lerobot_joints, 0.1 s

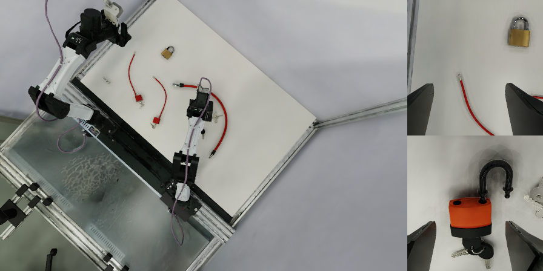R joints 30 120 91 -43 -2 -7, 377 -92 50, 24 17 -96, 60 -80 1, 64. L joints 14 87 82 -35 7 5, 406 391 266, 78 8 -62, 10 -99 0, 67. Camera 235 -235 1277, 6 5 -100, 66 -75 0
{"right_j1.pos": 29.7, "right_j2.pos": 120.4, "right_j3.pos": 90.6, "right_j4.pos": -43.2, "right_j5.pos": -1.9, "right_j6.pos": -7.1, "right_grip.pos": 71, "left_j1.pos": 14.0, "left_j2.pos": 86.8, "left_j3.pos": 82.0, "left_j4.pos": -34.9, "left_j5.pos": 6.9, "left_j6.pos": 4.8, "left_grip.pos": 74}

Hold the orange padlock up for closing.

{"right_j1.pos": 29.6, "right_j2.pos": 123.9, "right_j3.pos": 89.5, "right_j4.pos": -41.6, "right_j5.pos": -2.2, "right_j6.pos": -7.2, "right_grip.pos": 71, "left_j1.pos": 14.0, "left_j2.pos": 86.8, "left_j3.pos": 82.0, "left_j4.pos": -34.9, "left_j5.pos": 6.9, "left_j6.pos": 4.8, "left_grip.pos": 75}
